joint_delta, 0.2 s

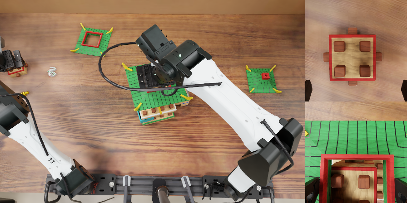R joints 43 101 100 -67 5 27, 311 14 221, 33 19 -92, 26 -96 -11, 76. L joints 40 138 122 -54 8 19, 432 589 73, 35 11 -93, 34 -94 1, 94. Camera -7 14 837, 36 2 -93, 2 -100 -1

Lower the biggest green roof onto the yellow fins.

R512476487505506510459 L500500500500500500501
